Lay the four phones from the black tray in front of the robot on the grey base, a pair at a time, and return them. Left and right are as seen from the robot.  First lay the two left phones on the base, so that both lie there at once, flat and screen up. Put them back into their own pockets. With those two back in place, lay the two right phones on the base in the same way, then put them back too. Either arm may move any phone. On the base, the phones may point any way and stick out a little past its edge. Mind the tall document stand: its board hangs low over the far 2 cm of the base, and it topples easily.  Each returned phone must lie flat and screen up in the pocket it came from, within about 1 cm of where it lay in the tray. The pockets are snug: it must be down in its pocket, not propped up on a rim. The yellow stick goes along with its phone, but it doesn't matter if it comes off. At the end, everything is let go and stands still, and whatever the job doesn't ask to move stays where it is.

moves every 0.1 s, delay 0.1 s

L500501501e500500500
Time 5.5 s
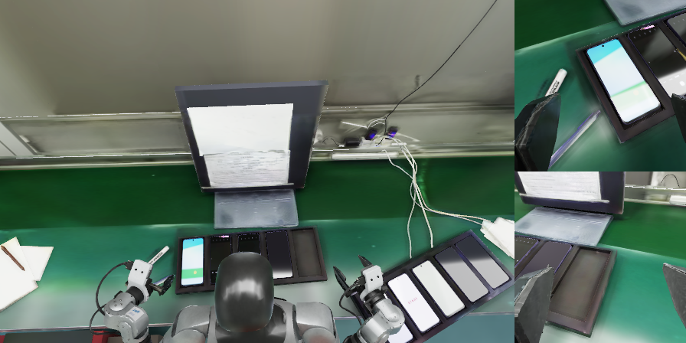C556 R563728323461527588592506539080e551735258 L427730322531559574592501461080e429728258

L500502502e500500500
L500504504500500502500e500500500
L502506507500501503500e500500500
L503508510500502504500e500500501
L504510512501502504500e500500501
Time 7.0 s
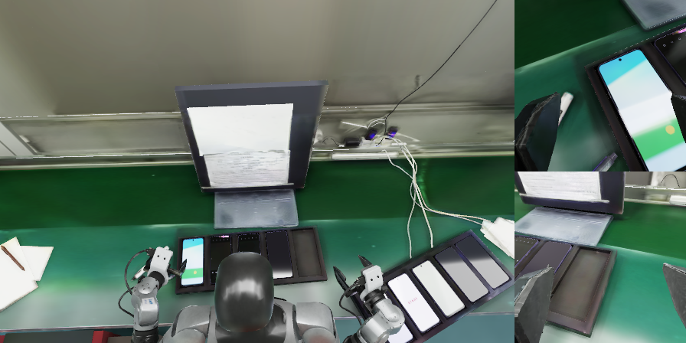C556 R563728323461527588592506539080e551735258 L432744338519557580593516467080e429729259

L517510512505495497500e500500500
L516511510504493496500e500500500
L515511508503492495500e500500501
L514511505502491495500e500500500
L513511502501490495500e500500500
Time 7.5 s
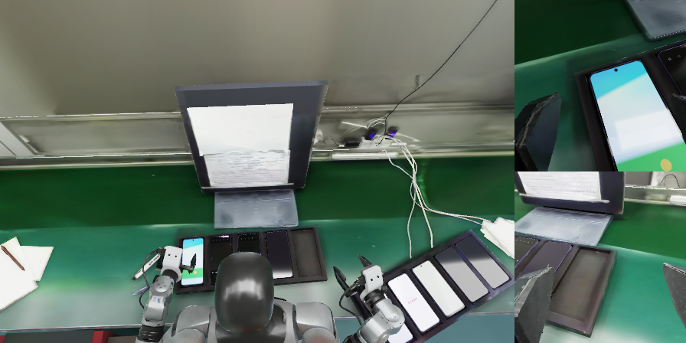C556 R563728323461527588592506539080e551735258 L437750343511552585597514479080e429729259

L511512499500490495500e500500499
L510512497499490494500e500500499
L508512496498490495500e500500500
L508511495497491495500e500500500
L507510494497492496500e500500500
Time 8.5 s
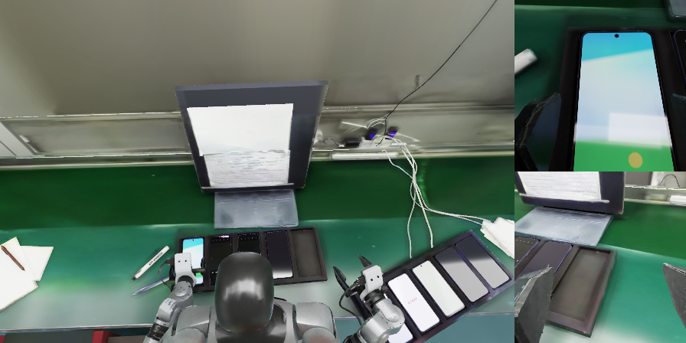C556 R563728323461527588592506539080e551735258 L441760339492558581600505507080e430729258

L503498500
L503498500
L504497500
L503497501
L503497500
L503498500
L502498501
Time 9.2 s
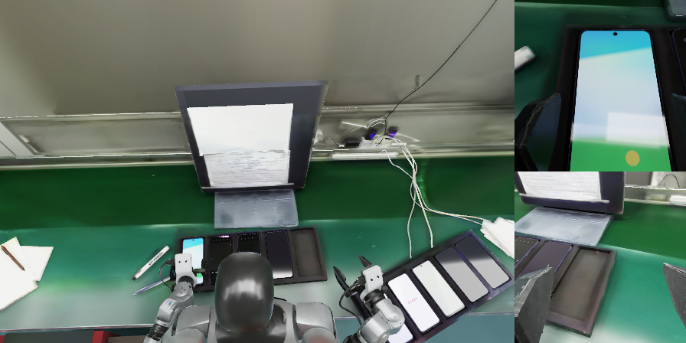C556 R563728323461527588592506539080e551735258 L441760339492557581600504507080e430729258

hold
hold
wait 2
L500502500
L501503500
L500504500
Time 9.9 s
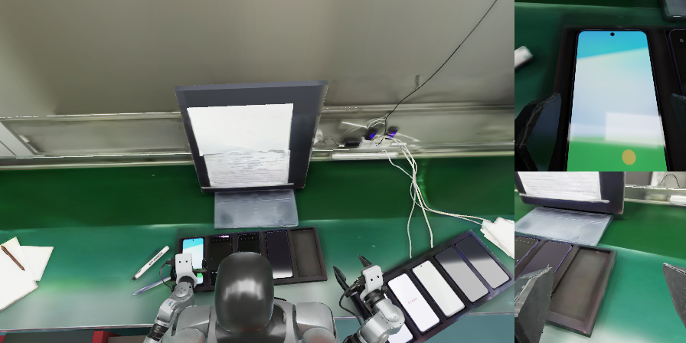C556 R563728323461527588592506539080e551735258 L442760339493558581600503506080e430729258

L499504501
L499504502
L499504502
L499503501
L498503501e497497501
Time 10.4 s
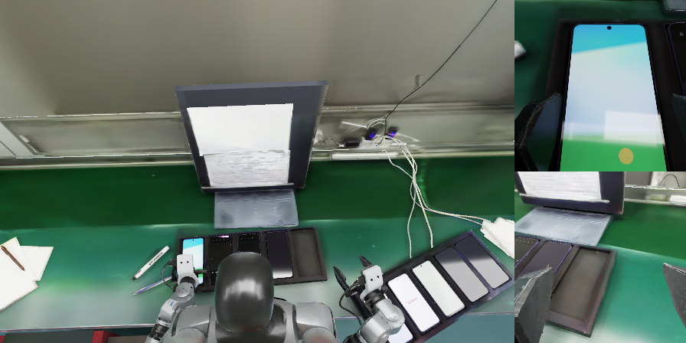C556 R563728323461527588592506539080e551735258 L443762339494558581600503506080e430730258

L498503501e497497501
L498503501
L498502500
L498501500
L498500500
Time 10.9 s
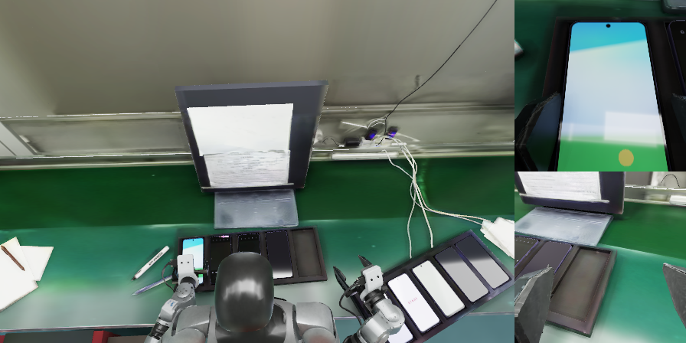C556 R563728323461527588592506539080e551735258 L443763339494558582600503506080e429729259

L498500500
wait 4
L499501500
hold
L500502500
L500503500
L500504500
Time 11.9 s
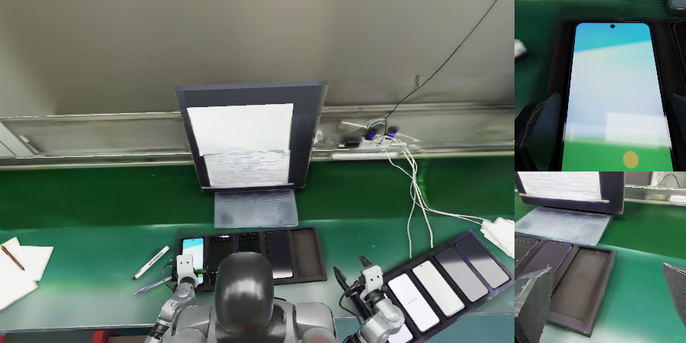C556 R563728323461527588592506539080e551735258 L442763339492557582600504507080e430729259

L501504500
L501503500
L501502500
hold
hold
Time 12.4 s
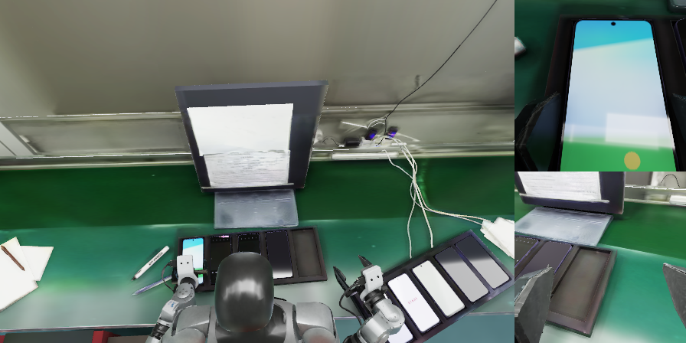C556 R563728323461527588592506539080e551735258 L442764339492557582600503507080e430729258

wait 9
L500501499499501500460
L500501499499501500460
L499501499500500500460
L499501499500500500460
L499500499500500500460
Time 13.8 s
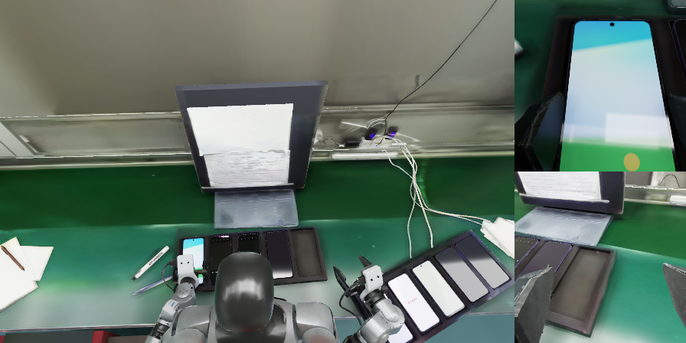C556 R563728323461527588592506539080e551735258 L442764340493557582600503506075e430730259

L499499500
L499497501
L499494502502500500490
L500491502
L500487504504500500490
L500484506506499500490
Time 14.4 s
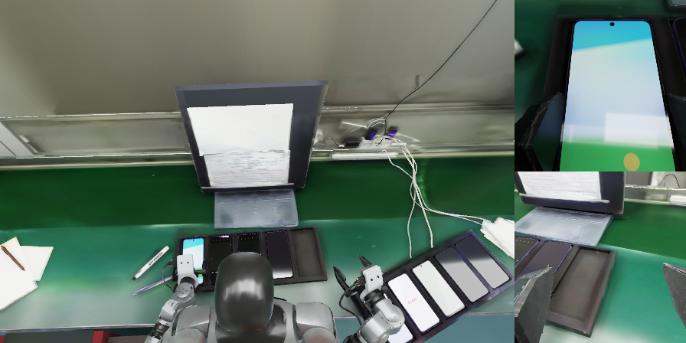C556 R563728323461527588592506539080e551735258 L442764339494557582600504505075e430729259

L499480509508499500490
L499476512509499500490
L501476515508499500490
L504477518506500499490
L506479518504500499490e491501519
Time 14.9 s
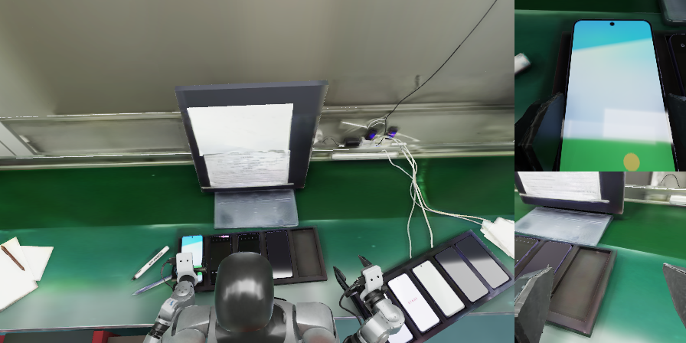C556 R563728323461527588592506539080e551735258 L442760341493555583600505506075e429729260

L505482514503500499490e492499517
L509486513503499499490
L513490512502500498490
L514490514
L514492513
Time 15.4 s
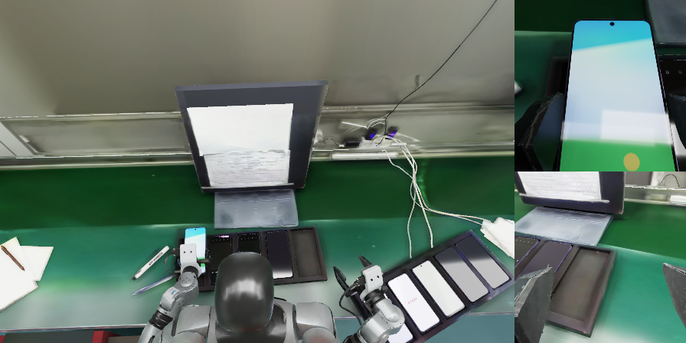C556 R563728323461527588592506539080e551735258 L445756347493555584600505505075e427731268

L514493514502499499490
L513493513501499499490
L513493513
L513493512
L513493513501499498490
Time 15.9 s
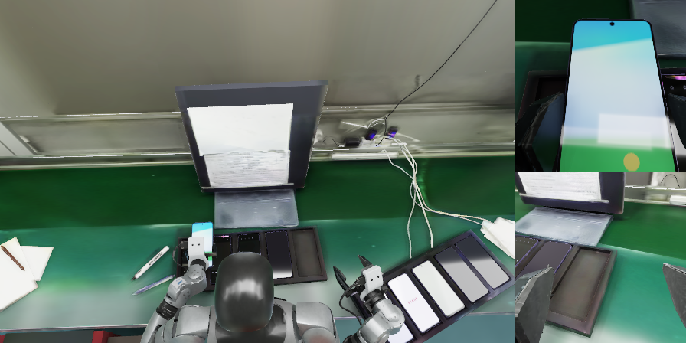C556 R563728323461527588592506539080e551735258 L451756352493556583600506504075e429735276

L513493513e504503521
L514493514501500498490
L514493513501500498490
L514492514501499498490
L514493514
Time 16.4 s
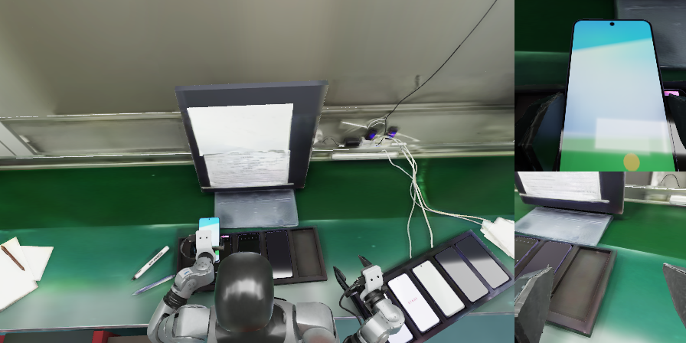C556 R563728323461527588592506539080e551735258 L456755356494557582600505504075e432737284

L511492512
L511493512501499499490
L512492513
L515492514501500498490
L514492514500500498490
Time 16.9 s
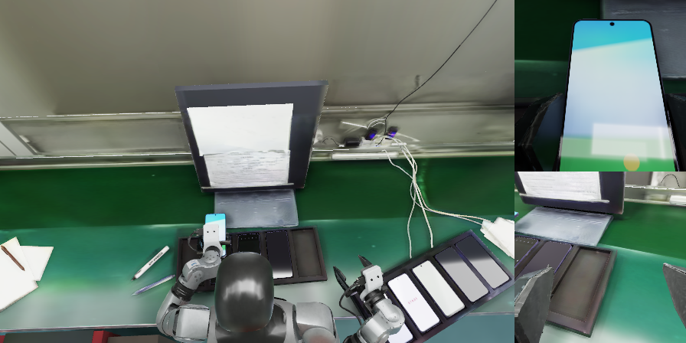C556 R563728323461527588592506539080e551735258 L462755361494559580600506504075e436739291

L515492514
L515492514
L514492513501499498490
L513491515
L513491515501499499490
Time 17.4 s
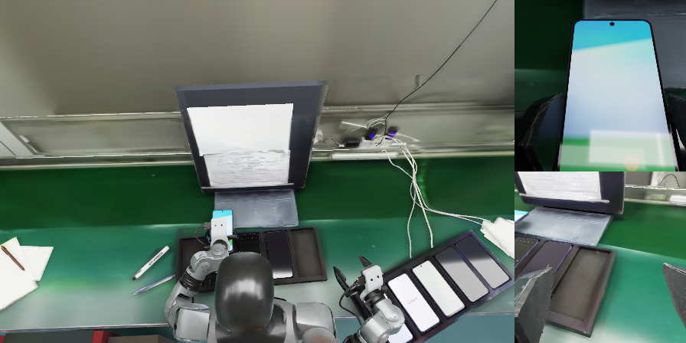C556 R563728323461527588592506539080e551735258 L467756365494562578600506503075e441739298

L515492515500500498490
L515491515
L515492514501499498490
L515491514501499498490
L513490514
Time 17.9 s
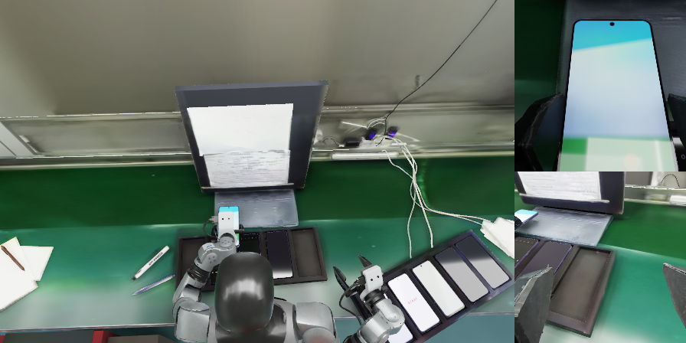C556 R563728323461527588592506539080e551735258 L473757369495565576600505502075e446739304

L512489515502499499490
L513489515502499499490
L515488516502499499490
L514489516
L514489516502499499490
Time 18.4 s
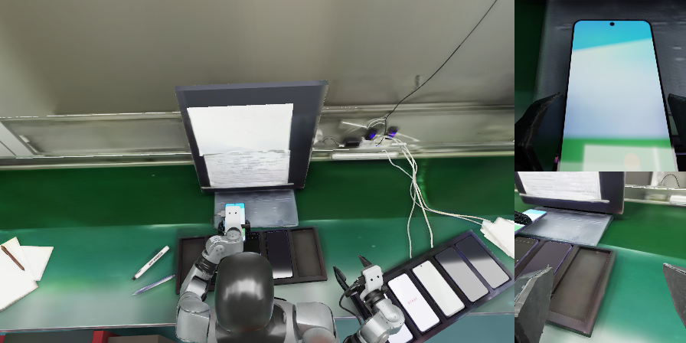C556 R563728323461527588592506539080e551735258 L478757373495568573600506501075e451737309

L514488516
L514487516502499498490
L513488515503499498490
L511488515503500498490
L511488515503500498490
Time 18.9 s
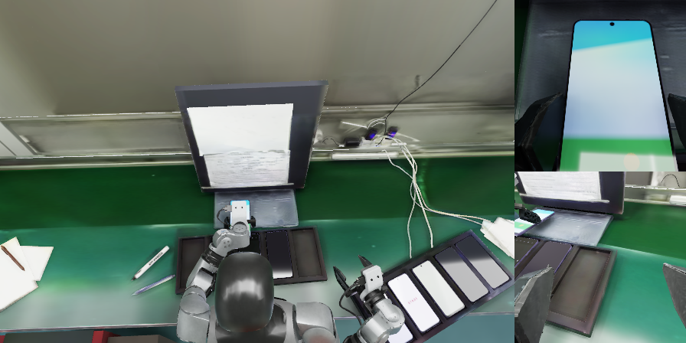C556 R563728323461527588592506539080e551735258 L483758377494570571600507501075e456735313

L511487514504499498490
L510487513504499498490
L510486513504499498490
L509485514504499498490
L509485513504499498490
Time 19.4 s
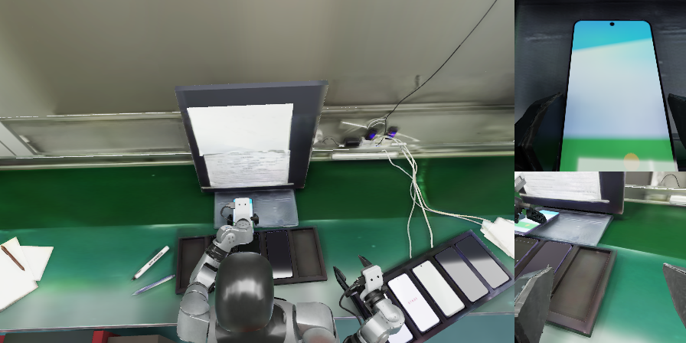C556 R563728323461527588592506539080e551735258 L485759380494572569600507501075e458733315

L508485512505500498490
L509485512505500498490
L508484511505500498490
L508483511505499498490
L508483511505499498490
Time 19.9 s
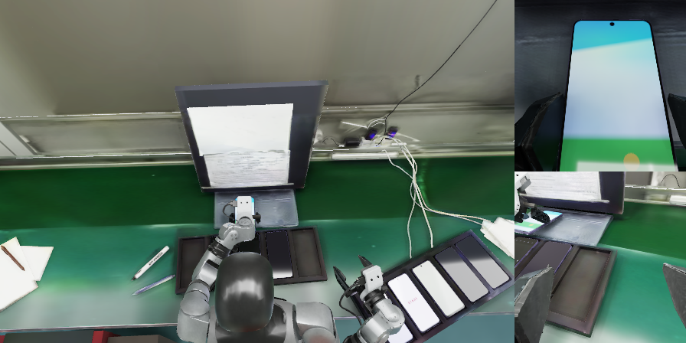C556 R563728323461527588592506539080e551735258 L487760381495573568600507501075e460731317

L508484512506499498490
L507484512506500498490
L508484512505500498490
L508483512505500498490
L508484512505499498490
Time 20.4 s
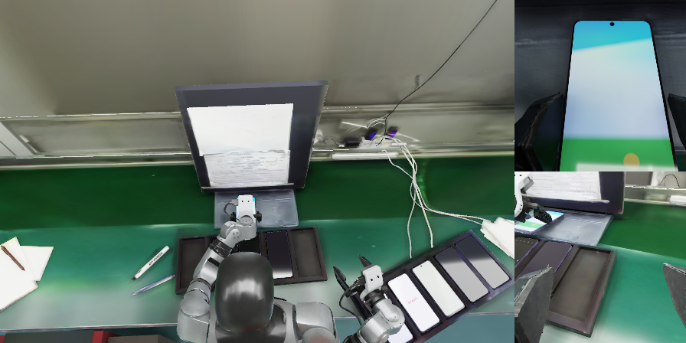C556 R563728323461527588592506539080e551735258 L488760382495574567600507501075e461730318

L508484512506499498490
L508483512506500498490
L508483512505500498490
L507483511505500498490
L506483510506500498490
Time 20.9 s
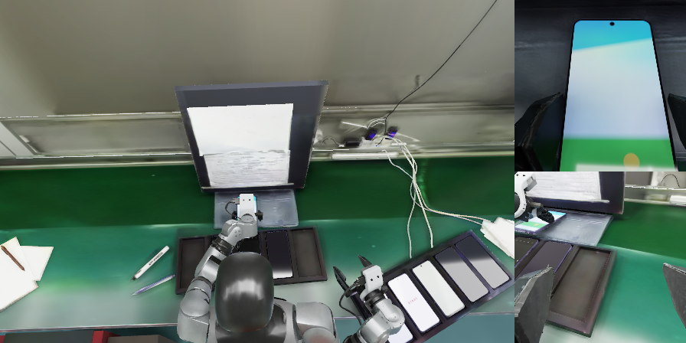C556 R563728323461527588592506539080e551735258 L488761384495574567600506501075e462729319

L506483509506500498490
L506483509506500498490
L506483509506499498490
L506483509506499498490
L504486507505500499490
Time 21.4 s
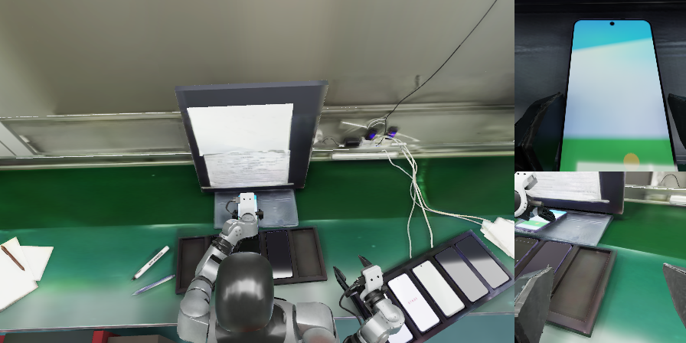C556 R563728323461527588592506539080e551735258 L489759385495573568600505501075e462729319

L503490504
L502494502
L501497501
hold
hold
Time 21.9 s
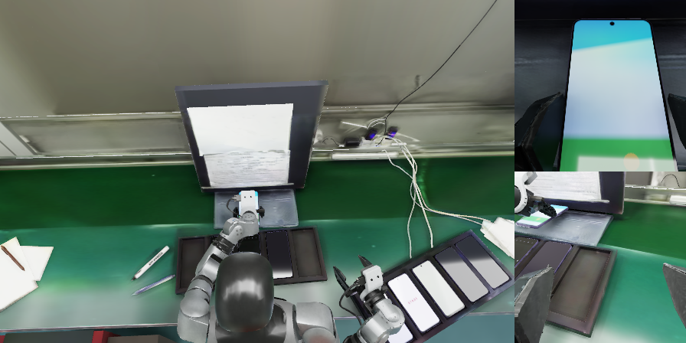C556 R563728323461527588592506539080e551735258 L490757386496571571600505501075e463728320

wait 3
L500504501499500500490
L500508502
L499511502498500500490
L499512502497500500490
L499511502
L499510502
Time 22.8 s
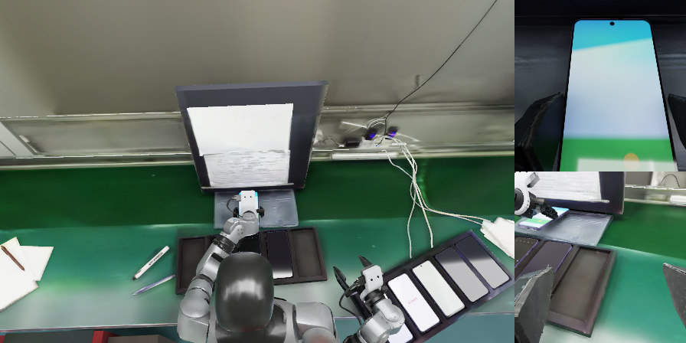C556 R563728323461527588592506539080e551735258 L490759387496572570600505501075e463727320

L499509502
L500506503
L500503505
L499503505
L498503505
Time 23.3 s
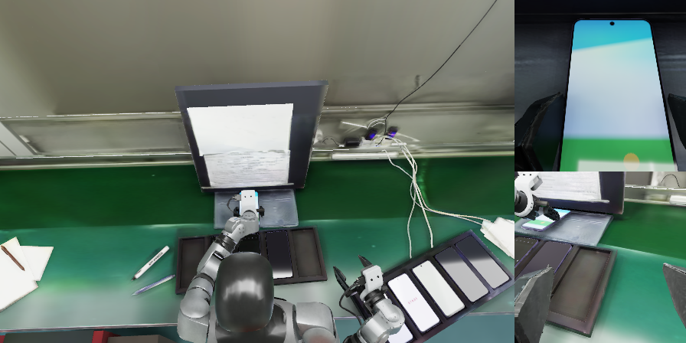C556 R563728323461527588592506539080e551735258 L490761388496572569600505501075e464726321

L499503503
L499504502
L499505502501500500490
L499505502502500500490
L500505502503500500490
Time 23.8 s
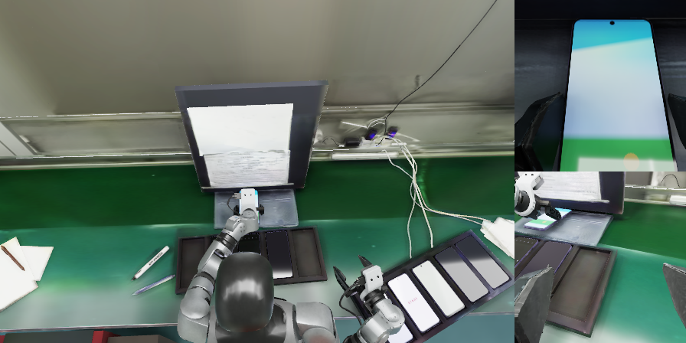C556 R563728323461527588592506539080e551735258 L490762390496571570600504501075e465725321

L499506501
L498507500502500500490
L498508498503500500490
L499507497505500500490
L499506498505500501490
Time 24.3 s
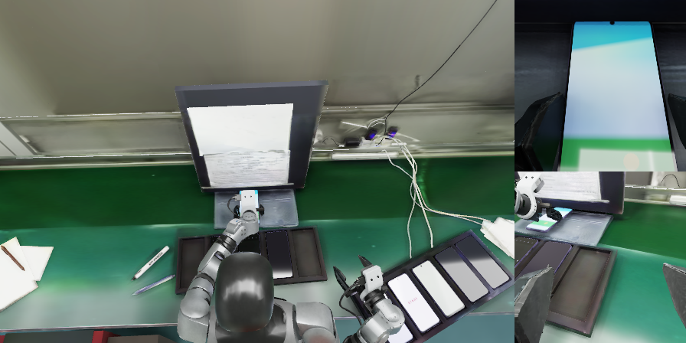C556 R563728323461527588592506539080e551735258 L490763391496567574600504501075e465727320

L499506498505500501490
L499506498504500500490
L500505498
L499504499
L499504499
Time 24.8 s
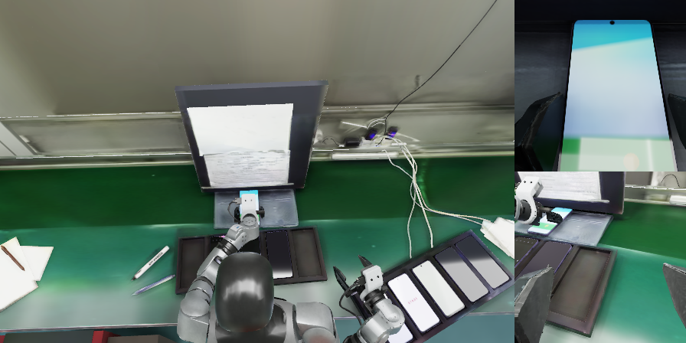C556 R563728323461527588592506539080e551735258 L490764390496562578600504501075e464730318

L498504498
L498504498
L499503499
L499503499
L499503499
L499502499
L499502499
L499502499
L499502499
L499502499
L499502499
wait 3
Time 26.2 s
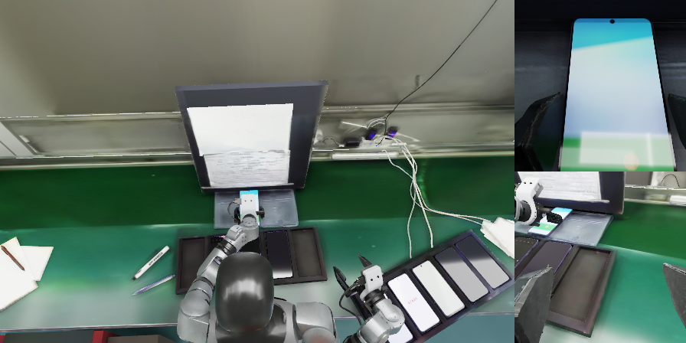C556 R563728323461527588592506539080e551735258 L490764390497562578600504501075e464730318

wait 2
L500500500499500501514
L500500500499500501505
hold
L501497501
L502497501
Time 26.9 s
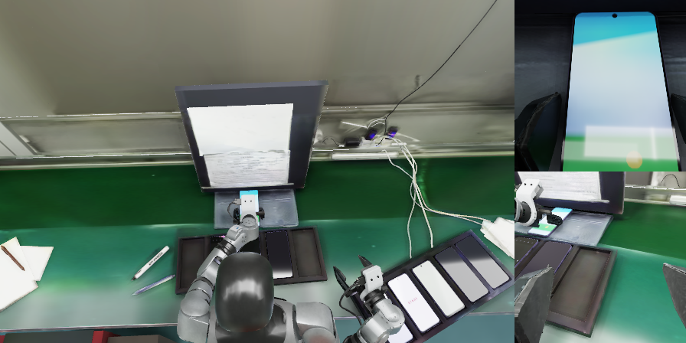C556 R563728323461527588592506539080e551735258 L490765390496563577600505501079e464730318

L502497501
L501495502502500499500
L501493502
L501488502504500499500
L501486502505500499500
L499486498503500499500
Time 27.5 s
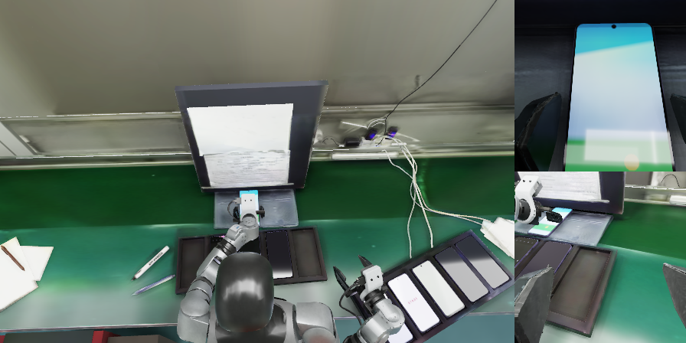C556 R563728323461527588592506539080e551735258 L490762391496561579600505501079e463730318

L497488493
L496488490
L498490491
L496495489
L494499487
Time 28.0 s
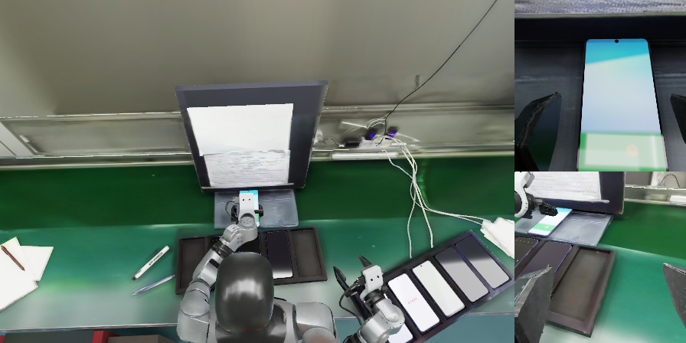C556 R563728323461527588592506539080e551735258 L488756388495559581600505502079e460731317

L492501485498500499500
L493500485
L493500485
L493500485
L493501484
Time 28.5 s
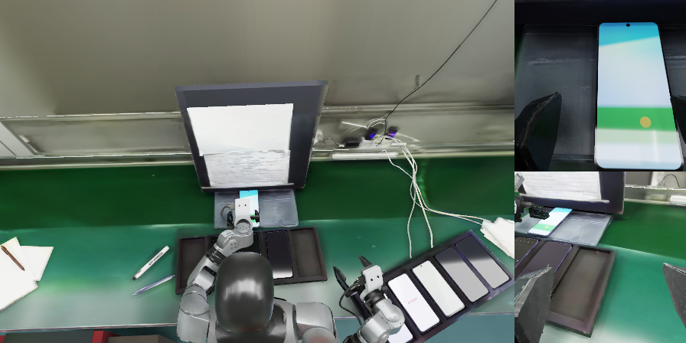C556 R563728323461527588592506539080e551735258 L485756382495560580600506502079e456734313

L494501487
L494500488499499499500
L493501487
L492502485
L491502484498500499500
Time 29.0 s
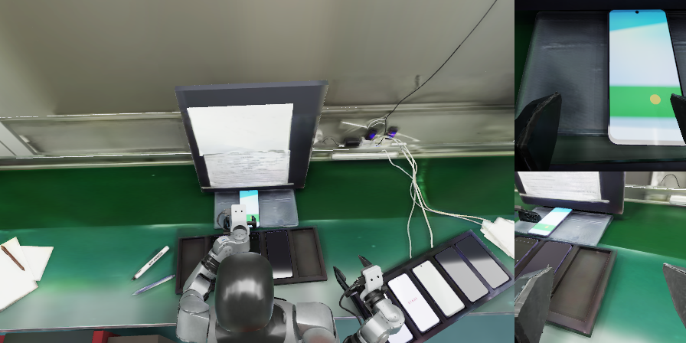C556 R563728323461527588592506539080e551735258 L482756376494560579600506503079e453737309

L492501484
L492501484
L492502484
L493502486499499499500
L492501486
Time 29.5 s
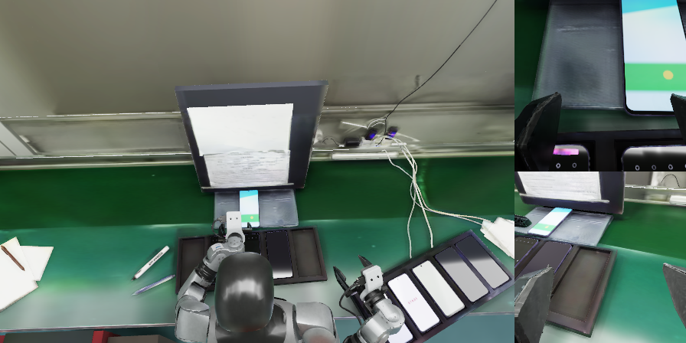C556 R563728323461527588592506539080e551735258 L478757370494561579600505503079e449739304

L492502485498499499500
L491502483
L492502483
L491503483
L491502484498500499500
